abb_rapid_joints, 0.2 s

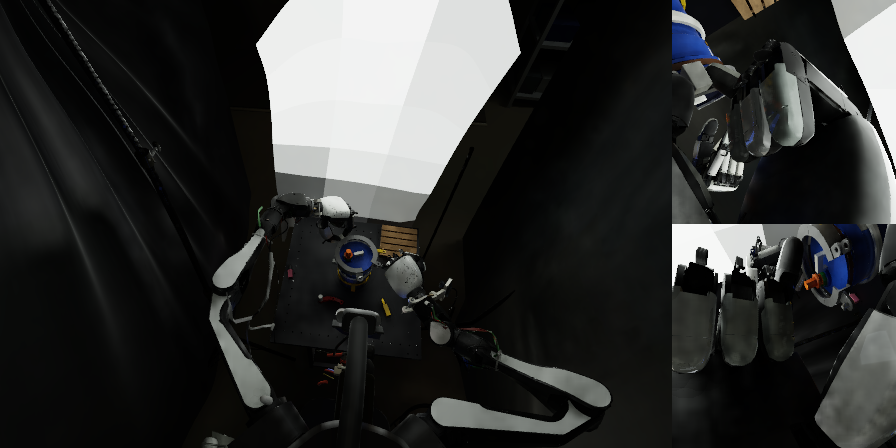R joints -18 -35 21 -132 -30 18, 402 -141 215, 41 15 -90, -63 -67 -40, 63, tips 35 117 71, 40 29 77, 22 74 4, 36 74 -10, 49 73 -28. L joints 5 -82 115 -75 53 133, 530 61 154, -48 -44 -76, 67 -74 1, 11, tips 24 -89 81, 24 -49 83, 23 -73 23, 40 -70 13, 57 -68 2. Camera -108 38 1168, 56 4 -83, 11 -99 3
T_ROB_R: MoveAbsJ [-17.7,-34.7,20.7,-132.0,-29.6,18.1], vmax, fine, tool0;
T_ROB_R: g_MoveTo 63.3;
T_ROB_R: Set_thumb [35.3,116.7,70.8];
T_ROB_R: Set_index [40.3,28.6,77.4];
T_ROB_R: Set_middle [22.2,74.1,4.0];
T_ROB_R: Set_ring [36.3,73.5,-10.5];
T_ROB_R: Set_little [48.7,72.9,-27.9];
T_ROB_L: MoveAbsJ [5.0,-82.0,115.2,-75.5,53.2,132.8], vmax, fine, tool0;
T_ROB_L: g_MoveTo 11.3;
T_ROB_L: Set_thumb [24.4,-89.1,81.3];
T_ROB_L: Set_index [23.8,-49.3,82.6];
T_ROB_L: Set_middle [23.3,-72.7,22.8];
T_ROB_L: Set_ring [39.5,-70.1,12.5];
T_ROB_L: Set_little [56.7,-67.6,2.0];

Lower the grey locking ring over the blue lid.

T_ROB_R: g_MoveTo 70.4;
T_ROB_R: Set_thumb [35.4,116.1,70.8];
T_ROB_R: Set_index [40.4,29.3,77.3];
T_ROB_L: MoveAbsJ [4.9,-82.7,116.2,-74.7,53.7,132.1], vmax, fine, tool0;
T_ROB_L: g_MoveTo 0.0;
T_ROB_L: Set_thumb [24.4,-89.2,81.4];
T_ROB_L: Set_index [23.8,-49.2,82.7];
